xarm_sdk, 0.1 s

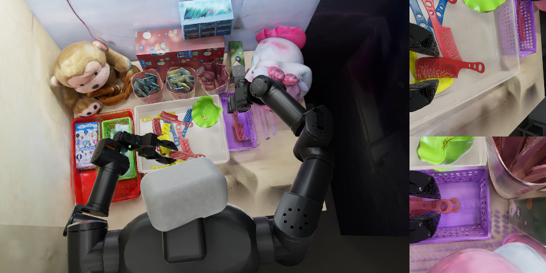R 517 -212 63, 14 0 -99, 0 -100 0, 23. L 357 66 31, -14 -73 -66, -98 20 -1, 39. Camera 28 -47 1313, 30 -1 -95, -9 -100 -1
right.set_servo_cartesian([517.4, -212.3, 63.0, -179.7, -8.3, -0.2])
right.set_gripper_position(212)
left.set_servo_cartesian([356.9, 66.3, 31.3, -179.3, -48.4, -102.0])
left.set_gripper_position(356)

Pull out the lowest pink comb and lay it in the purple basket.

right.set_servo_cartesian([514.3, -210.0, 31.3, -179.3, -7.7, -0.5])
right.set_gripper_position(0)
left.set_servo_cartesian([357.9, 50.3, 24.1, -179.9, -45.9, -107.0])
left.set_gripper_position(5)
